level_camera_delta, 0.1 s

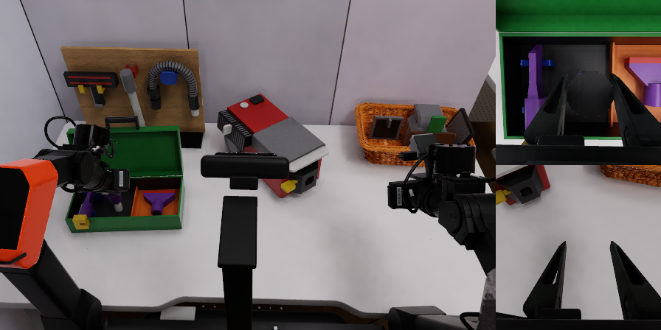R 307 649 580, -10 58 81, 99 -1 13, 42. L -324 770 694, -1 81 59, 100 -1 3, 40. Camera 859, 0 71 70, 100 0 0

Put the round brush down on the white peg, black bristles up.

R499498498501499501501 L500500500500500500487
